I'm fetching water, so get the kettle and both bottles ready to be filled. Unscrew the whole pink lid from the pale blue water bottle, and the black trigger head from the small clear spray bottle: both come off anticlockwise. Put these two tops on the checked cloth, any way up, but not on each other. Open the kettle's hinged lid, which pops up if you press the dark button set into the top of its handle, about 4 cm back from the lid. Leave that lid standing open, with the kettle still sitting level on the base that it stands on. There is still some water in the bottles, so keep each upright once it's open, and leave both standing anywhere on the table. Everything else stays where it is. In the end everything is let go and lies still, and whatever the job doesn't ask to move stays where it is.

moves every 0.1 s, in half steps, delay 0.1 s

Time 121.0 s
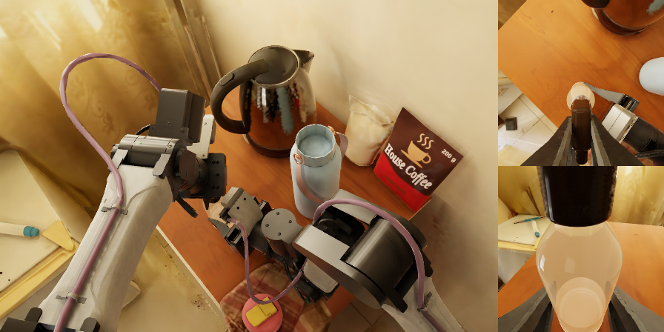C560 R459704345422522558560500580044 L460671345503594535600500493015

R502506499 L498446501
R502506499 L498458501499500503490
R502506499 L496482505
R501504497 L495496507
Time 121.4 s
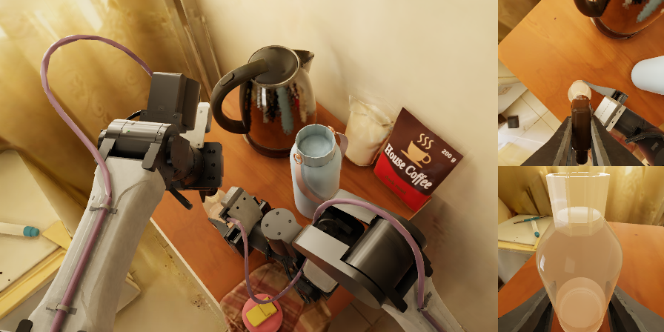C560 R459704345422522558560500580044 L460663344503594535600500493015

R502504499 L497498511
R502504499 L497496515
L498496517
L499496519
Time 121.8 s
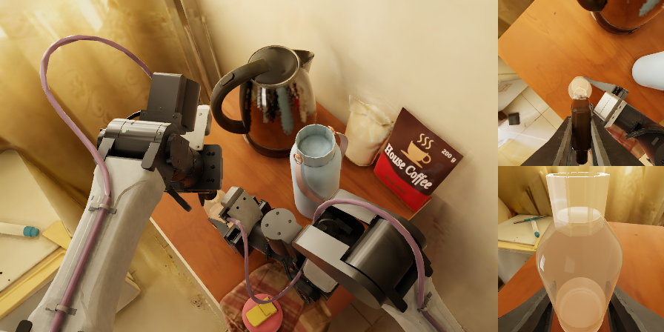C560 R459704345422522558560500580044 L460663343502594533600500493015

L499496519
L498500517
L498504513
L497504508
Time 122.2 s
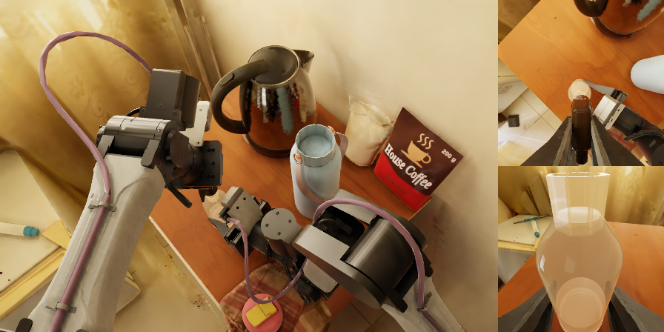C560 R459704345422522558560500580044 L460662344503594534600500493015

L496500505
L496500502
L496500502
hold
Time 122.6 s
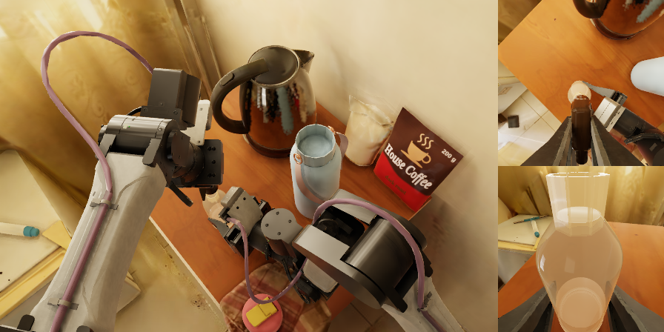C560 R459704345422522558560500580044 L460662345503594535600500493015

hold
hold
hold
hold
R502502499499500498533
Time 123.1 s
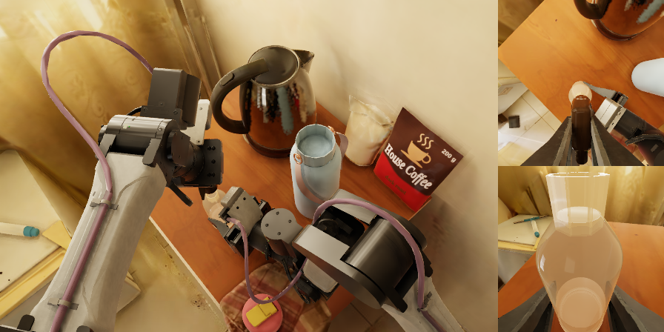C560 R459704345422522558560500580044 L460662345502594535600500494015

R501502497499500498533
R500494500501500502521
R489456510511500512500
R486448512512500514500
